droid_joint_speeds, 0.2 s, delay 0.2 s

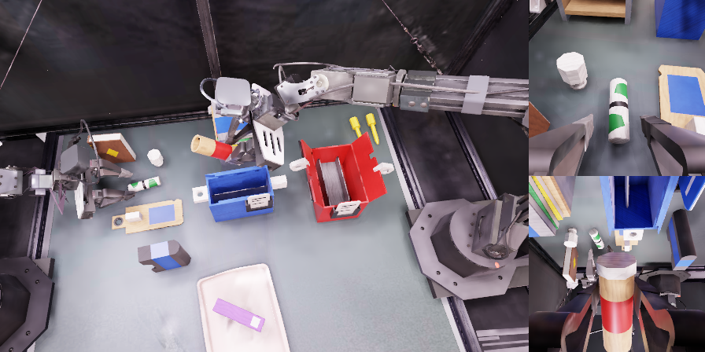R joints -32 3 16 39 37 -56, 193 -15 199, -1 72 -70, -100 0 1, 29. L joints 70 9 60 -104 43 153, 240 226 30, 15 -80 -58, -98 -18 0, 42. Camera -122 -38 732, 43 -6 -90, -14 -99 0

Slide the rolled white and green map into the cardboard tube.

[0.00, 0.00, 0.00, 0.00, 0.00, 0.00, 0.67, 0.00, 0.12, 0.00, -0.11, 0.03, 0.16, 0.22]
